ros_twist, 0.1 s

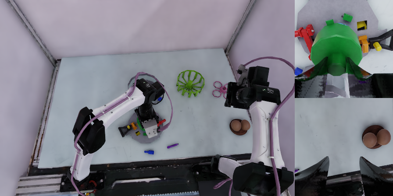R 251 -383 215, 49 -12 -86, -23 -97 0, 47. L 252 -1 108, -24 -6 -97, -26 97 0, 28. Camera -91 5 923, 49 -2 -87, -7 -100 -1

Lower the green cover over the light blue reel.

right_twist: {linear: {x: 0.000, y: 0.000, z: 0.000}, angular: {x: 0.00, y: 0.00, z: 0.00}}
right_gripper: {position: 0.048}
left_twist: {linear: {x: -0.004, y: 0.003, z: -0.011}, angular: {x: 0.00, y: 0.00, z: 0.00}}
left_gripper: {position: 0.016}
